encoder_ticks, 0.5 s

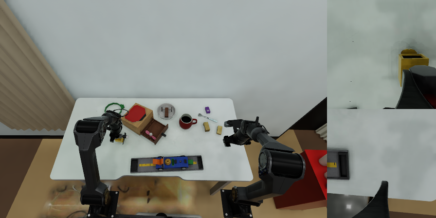R joints -10 89 -43 0 41 -16, 264 -339 197, 11 0 -99, 9 -100 1, 74. L joints -1 122 -67 18 36 -96, 366 316 96, 4 18 -98, 98 -18 0, 28. Camera -110 18 1065, 57 1 -82, 0 -100 -1
1939,3060,1560,2044,2510,1863,74,2032,3439,1286,2248,2454,951,28

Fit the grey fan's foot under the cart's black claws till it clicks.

1939,3060,1560,2044,2510,1863,75,1795,3325,1366,2243,2485,997,0
